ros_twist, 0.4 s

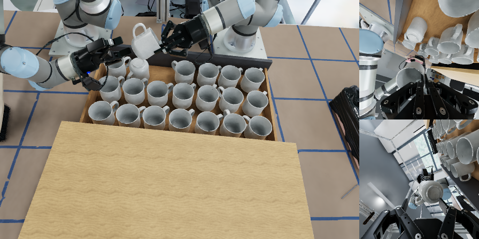R 302 -108 254, -26 92 28, -44 14 -89, 87. L 303 -11 240, 26 -87 -41, 83 42 -37, 7. Camera 878 14 795, -49 7 -87, 2 100 7

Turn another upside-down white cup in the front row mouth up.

right_twist: {linear: {x: -0.013, y: -0.022, z: -0.021}, angular: {x: -0.69, y: 0.25, z: 0.03}}
right_gripper: {position: 0.088}
left_twist: {linear: {x: -0.012, y: 0.005, z: -0.031}, angular: {x: 0.68, y: -0.15, z: -0.25}}
left_gripper: {position: 0.000}
